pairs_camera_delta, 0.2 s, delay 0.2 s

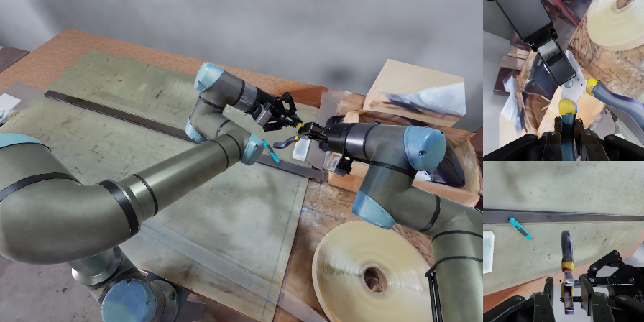R 190 -82 675, -43 -20 88, -83 -29 -47, 34. L 167 -123 725, 84 28 47, -52 69 51, 17. Camera 905, 0 -54 -84

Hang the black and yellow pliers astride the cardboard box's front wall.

R: position x=-4 y=-2 z=+8 rotation rx=-0.1 ry=+0.0 rz=+0.0 grip=-1 | L: position x=+0 y=+0 z=+0 grip=-17
